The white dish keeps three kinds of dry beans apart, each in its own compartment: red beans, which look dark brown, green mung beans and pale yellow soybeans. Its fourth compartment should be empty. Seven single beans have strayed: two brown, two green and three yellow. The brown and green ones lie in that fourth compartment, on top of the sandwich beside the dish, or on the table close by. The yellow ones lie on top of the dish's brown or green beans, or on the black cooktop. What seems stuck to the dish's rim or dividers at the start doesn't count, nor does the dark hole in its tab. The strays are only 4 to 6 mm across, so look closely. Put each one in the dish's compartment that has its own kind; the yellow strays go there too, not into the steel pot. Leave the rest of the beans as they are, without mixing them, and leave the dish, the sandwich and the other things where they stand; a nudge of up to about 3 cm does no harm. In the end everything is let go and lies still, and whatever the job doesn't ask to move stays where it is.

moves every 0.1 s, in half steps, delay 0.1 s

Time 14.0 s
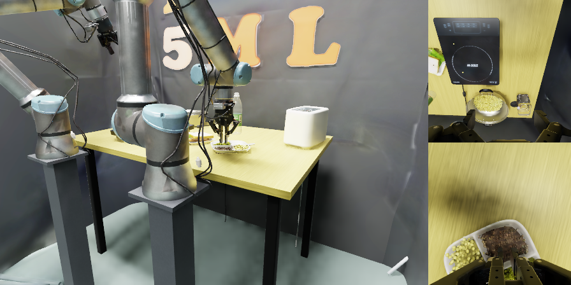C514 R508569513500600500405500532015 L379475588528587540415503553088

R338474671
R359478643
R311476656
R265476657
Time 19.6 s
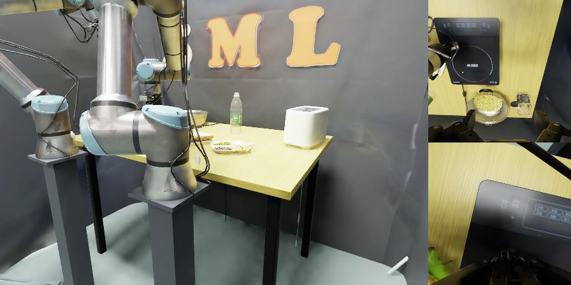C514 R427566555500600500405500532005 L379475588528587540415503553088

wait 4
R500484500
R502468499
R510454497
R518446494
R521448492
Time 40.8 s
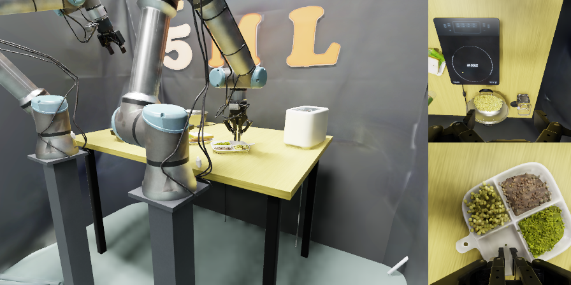C514 R525573531500600500405500532012 L379475588528587540415503553088

R496516493
R498516492
R498514492
R498512492
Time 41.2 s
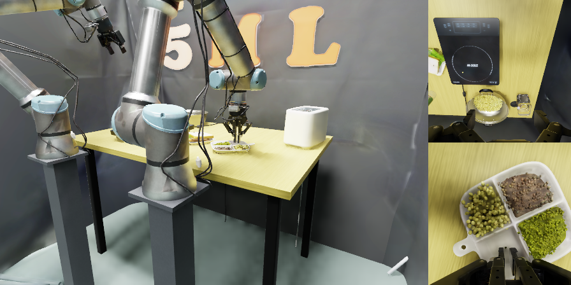C514 R525575531500600500405500532012 L379475588528587540415503553088

R499510494
R497510495
R498510497
R498510497
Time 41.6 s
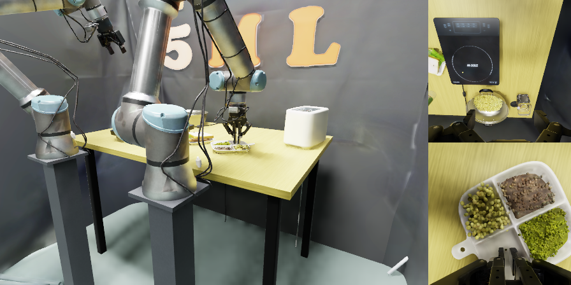C514 R525576530500600500405500532012 L379475588528587540415503553088

R498510497
R498510497
R498510497
R498510497
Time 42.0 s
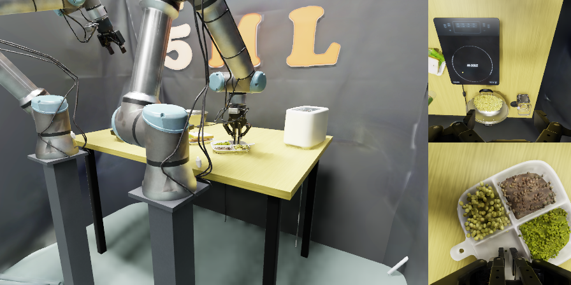C514 R525577530500600500405500532012 L379475588528587540415503553088

R500510496
R500510496
R500510496
R500510496
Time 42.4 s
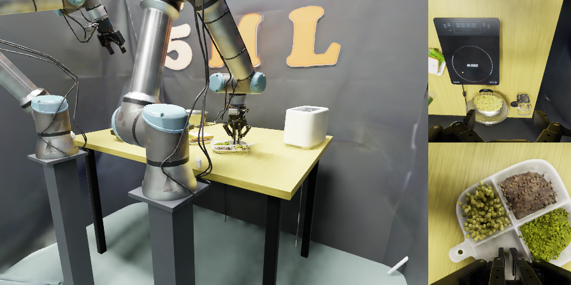C514 R524578530500600500405500532012 L379475588528587540415503553088

R498508497
R499506498
R499504498
R499504498
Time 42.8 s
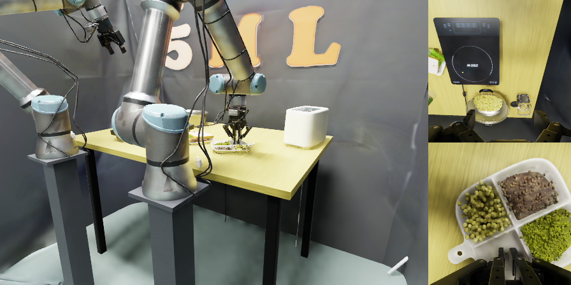C514 R525578530500600500405500532012 L379475588528587540415503553088

hold
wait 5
R499500498500500500488
R499500498500500500488
R499500498500500500488
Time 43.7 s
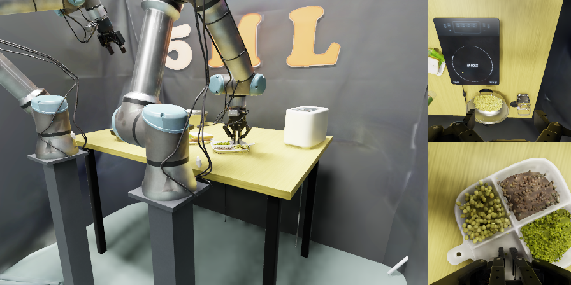C514 R524579530500600500405500532012 L379475588528587540415503553088

hold
hold
hold
hold
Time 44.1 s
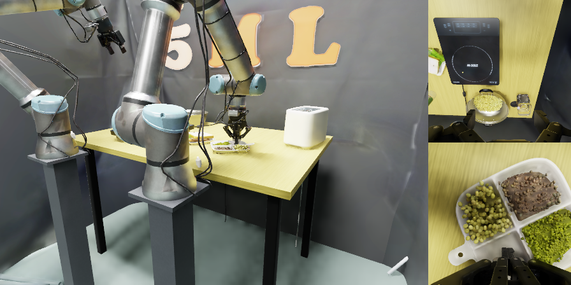C514 R524579530500600500405500532002 L379475588528587540415503553088

hold
R500484500
R500468500
R497458499
R497452502
R487458501
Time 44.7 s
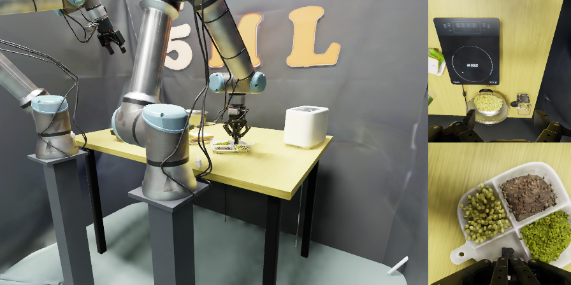C514 R524577529500600500405500532002 L379475588528587540415503553088

R475464501
R467472499
R460480498
R459488496
